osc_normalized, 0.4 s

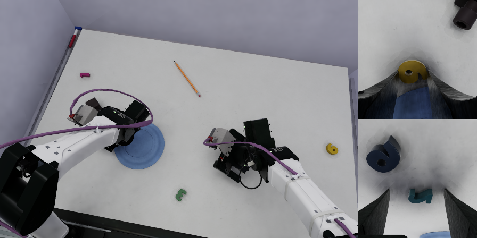R 325 -144 18, 15 44 -89, -96 29 -2, 83. L 323 285 24, 17 69 -71, 97 -24 0, 37. Camera 145 1 779, 36 7 -93, 19 -98 0

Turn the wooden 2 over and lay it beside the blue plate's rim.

[0.003, 0.004, 0.000, -0.001, 0.002, -0.004, 0.40, 0.000, 0.000, 0.000, 0.005, 0.001, 0.000, 1.00]
